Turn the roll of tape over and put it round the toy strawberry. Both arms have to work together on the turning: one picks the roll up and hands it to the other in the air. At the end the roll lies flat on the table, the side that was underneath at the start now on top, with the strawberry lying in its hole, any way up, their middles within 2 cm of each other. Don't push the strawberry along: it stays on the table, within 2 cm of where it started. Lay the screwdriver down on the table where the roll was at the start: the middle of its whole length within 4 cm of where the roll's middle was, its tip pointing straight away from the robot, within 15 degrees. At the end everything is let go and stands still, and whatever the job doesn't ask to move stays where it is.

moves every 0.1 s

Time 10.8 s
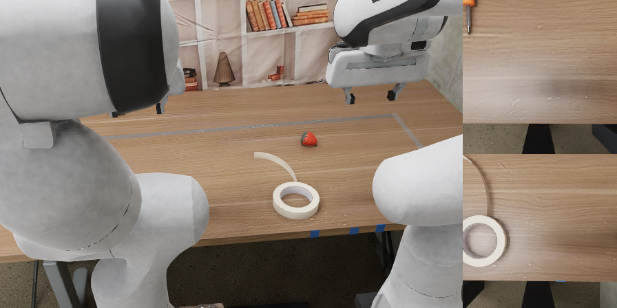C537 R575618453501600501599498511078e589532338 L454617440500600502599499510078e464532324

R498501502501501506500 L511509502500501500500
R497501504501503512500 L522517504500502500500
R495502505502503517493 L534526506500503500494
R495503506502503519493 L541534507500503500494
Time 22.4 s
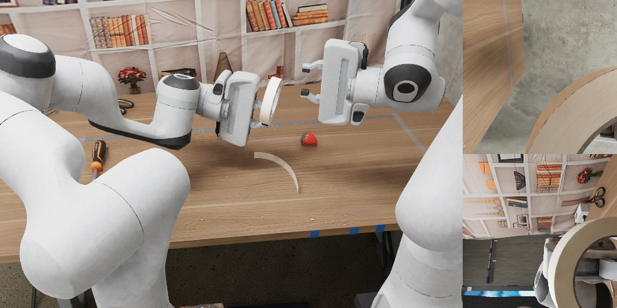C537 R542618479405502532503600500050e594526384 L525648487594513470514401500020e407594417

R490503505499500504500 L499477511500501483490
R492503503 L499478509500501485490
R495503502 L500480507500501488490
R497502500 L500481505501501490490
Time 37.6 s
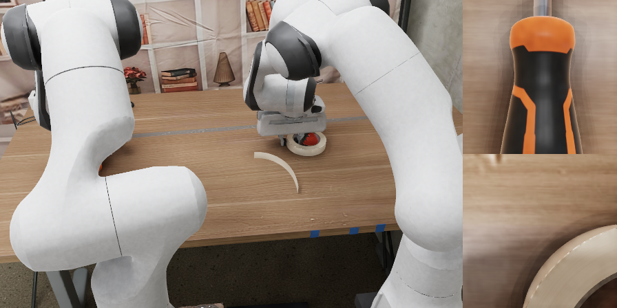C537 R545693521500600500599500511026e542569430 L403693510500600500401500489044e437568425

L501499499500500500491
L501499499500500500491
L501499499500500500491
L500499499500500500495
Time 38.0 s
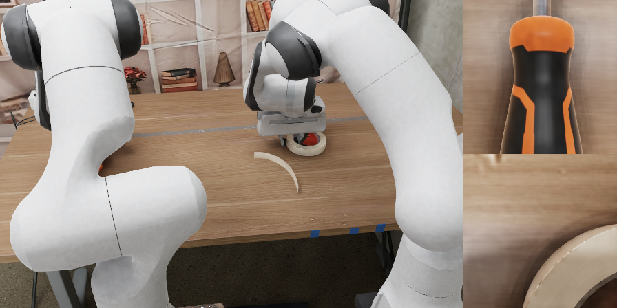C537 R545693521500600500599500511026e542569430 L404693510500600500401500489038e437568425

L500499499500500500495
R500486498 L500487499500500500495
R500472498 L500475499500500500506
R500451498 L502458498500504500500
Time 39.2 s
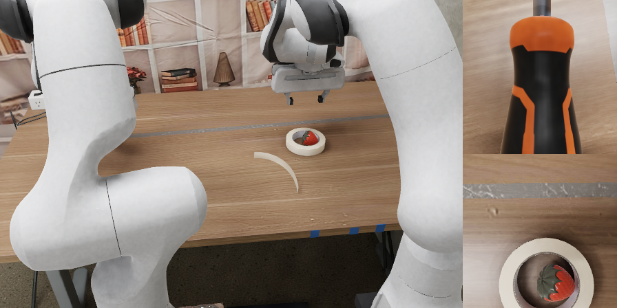C537 R556659525499600503599500511077e552550420 L412667508501600502401500516038e442551413

R534473492497500499500 L503494489497537501500
R528478492497500499500 L499496491497534501500
R524481492497499499500 L498496492498532501500
R520484492497499499500 L498496493498529501500
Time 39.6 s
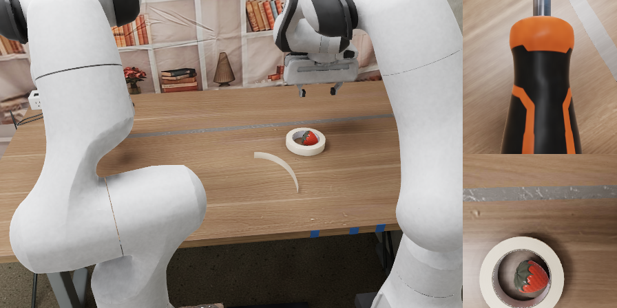C537 R563653526499600502599500511077e555548419 L413667507501600502412500548038e441550412

R517486492497499499500 L499495494498526501500e498496495
R515487492497499499500 L499495495498522501500e499496496
R514488492497499499500 L500495495498520501500
R514488492497499499500 L500495495498518501500
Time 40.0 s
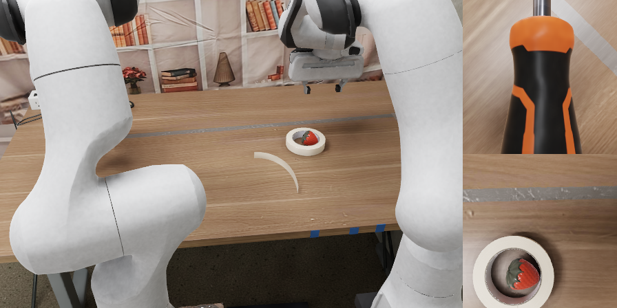C537 R566651526499600502599501511077e557547419 L413667507501600502425500566038e440550412

R514488493497499499500 L500495495498517501500
R514488493 L500495495498517501500
R511489493 L499495495498512501500
R509491493 L498495494498508501500
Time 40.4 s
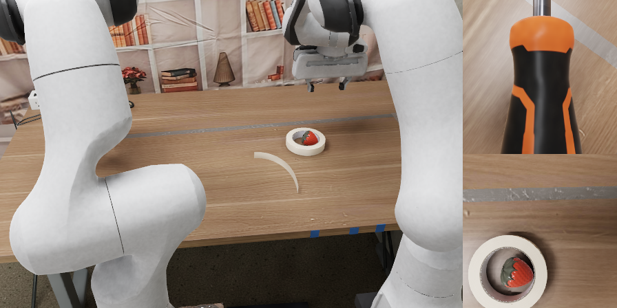C537 R569650526499600502599501511077e558546418 L413667507501600502435499576038e440550412

R506492493 L498495494498504501500
R506493492 L498495494498503501500
R506493492 L499495495498502501500
R506493493 L499495495
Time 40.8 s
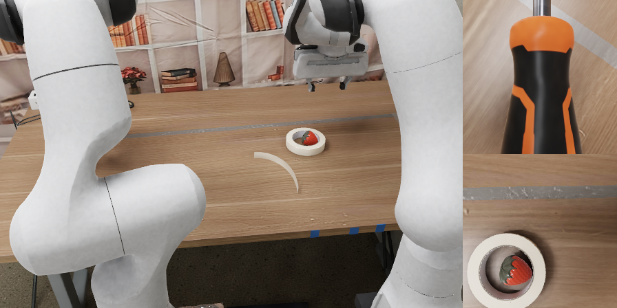C537 R569649525500600501599500511077e558546418 L413666507501600501437499578038e440550411

R505494494 L499495495
R503495495 L499496496
R501498496 L500497497
R500500497
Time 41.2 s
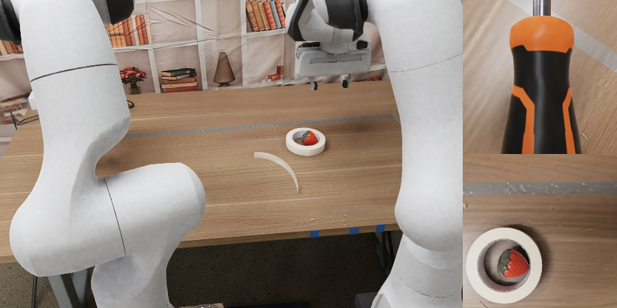C537 R571647524500600500599500512077e559544417 L412665506500600500438500579038e439549410

R499502499
R499502500
R498501501
R498501501
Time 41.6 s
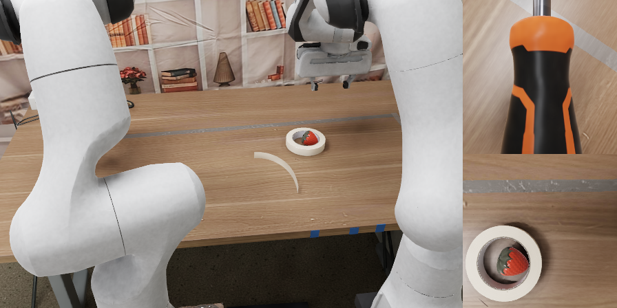C537 R571648524500600499599500512077e559544417 L413665505500600500438500578038e439549410

R498501501
R498501501
R499501501
hold
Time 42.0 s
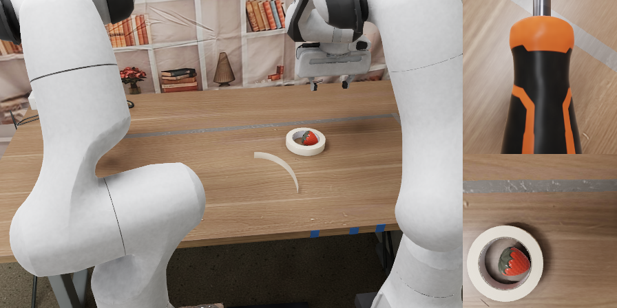C537 R570648524500600499599500512077e559544417 L413665505500600500437500578038e439549410

hold
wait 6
L513501495500506500500
L527501489500512500500
L528501488500512500500
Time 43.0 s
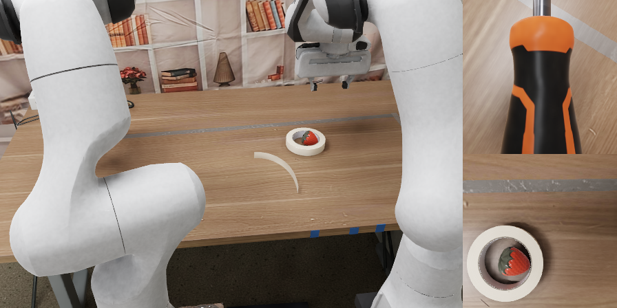C537 R570648524500600499599500511077e559544417 L416666505500600499441501581038e440548410

L534499483501515500500
L537496480502518500500
L537495478502519500500
L540495475502520500500
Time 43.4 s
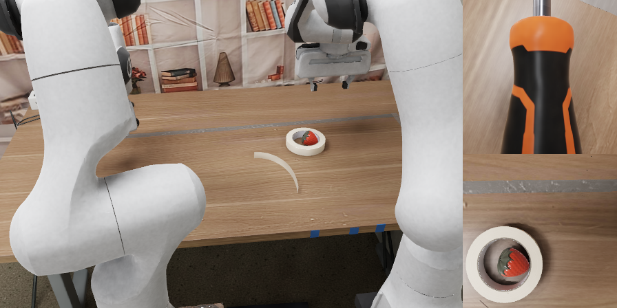C537 R570648524500600500599500511077e559544417 L428667501500600498454502589038e443545408

L541495474502521500500
L539495475502521500500
L539495474502521500500
L540495474502521500500
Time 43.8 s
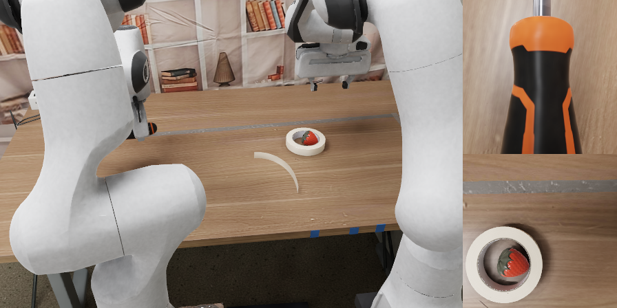C537 R570648524500600500599500511077e559544417 L440666495500600497472503596038e447542404

L538495476503520500500
L539495476503521500500
L540495475503521500500
L537496476502520500500
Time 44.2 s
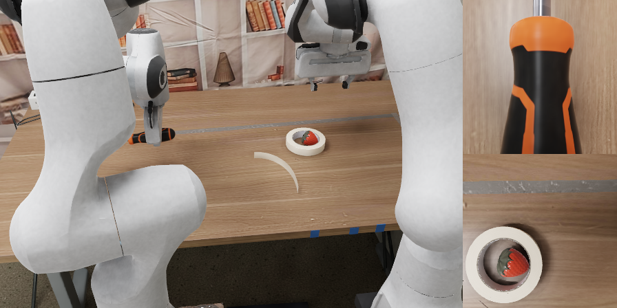C537 R570648524500600500599500511077e559544417 L453666489500600498491502600038e450539401

L538496476502521500500
L539496476502521500500
L537496478503520500500
L538496478503521500500
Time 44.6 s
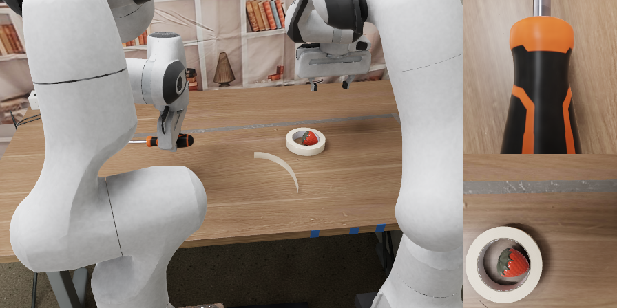C537 R570648524500600500599500511077e559544417 L466666483500600498511502599038e454537398

L538495478503521500500
L536496479502520500500
L537496478502521500500
L538496478502521500500
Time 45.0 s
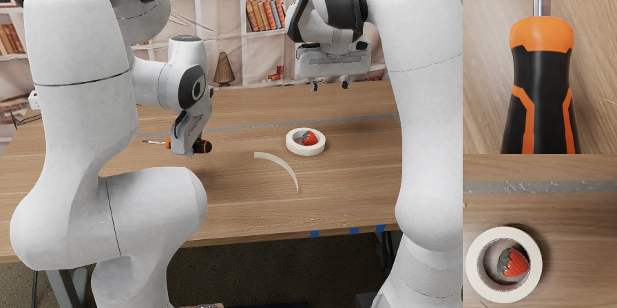C537 R570648524500600500599500511077e559544417 L478666476500600497530503595038e457535396

L536496479503520499500
L537496479503521499500
L538496479503521499500
L536496480502520499500
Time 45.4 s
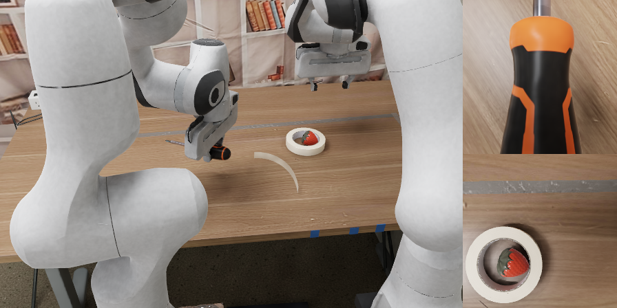C537 R570648524500600500599500511077e559544417 L491666470500600498548502588038e461534394

L537497480502520500500
L538497480502521500500
L536497482502520499500
L538497481502521499500
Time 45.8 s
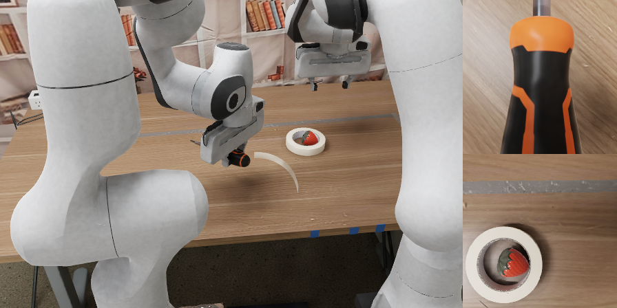C537 R570648524500600500599500511077e559544417 L503666464499600498564502577038e464533392

L538497481502521499500e515497492
L536497482503520499500
L538497482502520499500
L538497482502521499500
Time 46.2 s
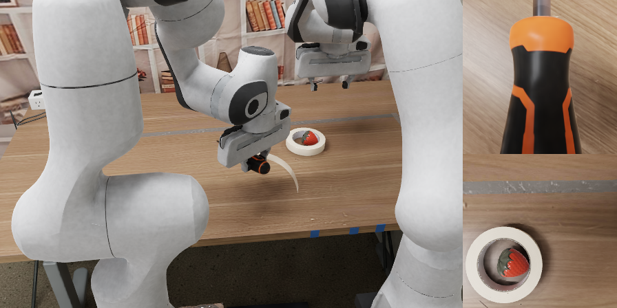C537 R570648524500600500599500511077e559544417 L516666458499600498578502563038e468533391

L536497484502520499500
L537500483502520498500
L539503483501521498500
L538505485501520498500
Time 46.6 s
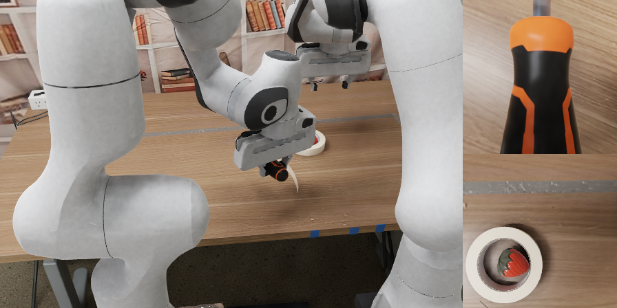C537 R570648524500600500599500511077e559544417 L527665452498600500588502547038e471533391

L537517487500521498500
L536527490500521498500
L532531494499519497500
L526541498498518497500
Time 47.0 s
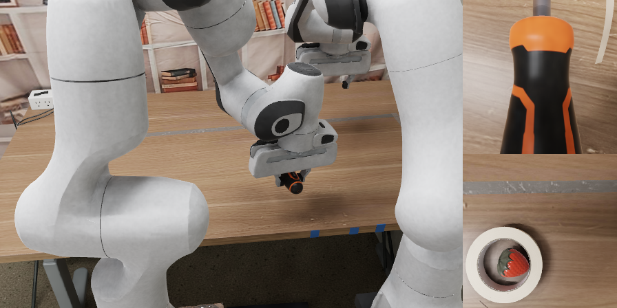C537 R570648524500600500599500511077e559544417 L535670446497600501596503527038e474536395

L520547501498518497500
L514539504499513497500
L510539506498509496500
L508538507499506497500
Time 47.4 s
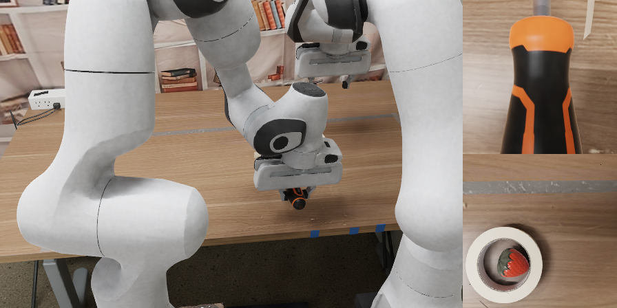C537 R570648524500600500599500511077e559544417 L538681445497600500599502514038e477542404

L506536508500504497500
L506535507500502497500
L507530505
L507524505
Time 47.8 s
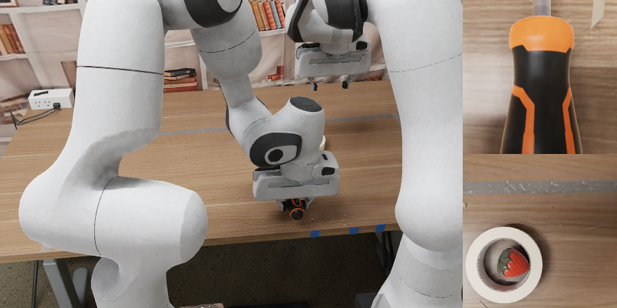C537 R570648524500600500599500511077e559544417 L538689445498600500599502511038e480547410

L506516505
L506510506
L505506506500499498517
L505504506500499498517
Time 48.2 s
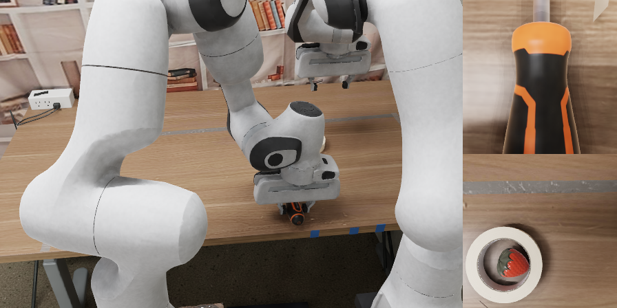C537 R570648524500600500599500511077e559544417 L539691446499600500599502511050e481549411

L504504505500499498512e505504502
L503505504e505504502
L503505503
L503504501
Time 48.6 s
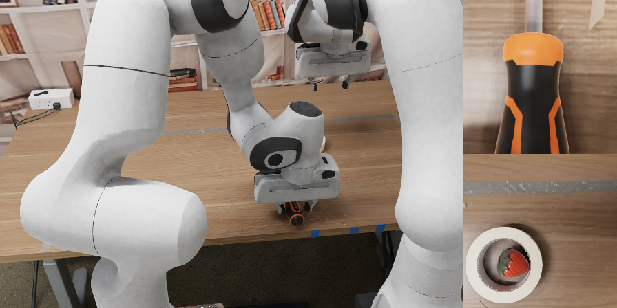C537 R570648524500600500599500511077e559545417 L539692447499600500599500512053e482550412

L502503500
hold
L500486500
L499471501
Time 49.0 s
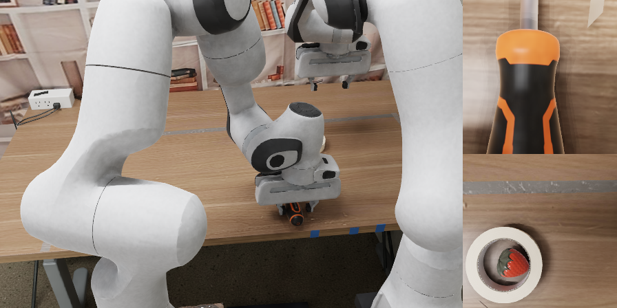C537 R570648524500600500599500511077e559545417 L540692447501600499599499513053e482550411

L499449500
L496431499
L490422497501501503525
L485420493502502505525
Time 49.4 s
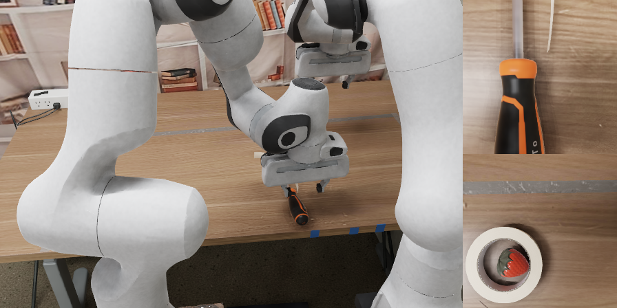C537 R570648524500600500599500511077e559545417 L544677449505600498599495513073e477543405

L482442490502502506513
L481465488502502506500
L482485488501501505500
L484496489499501504500
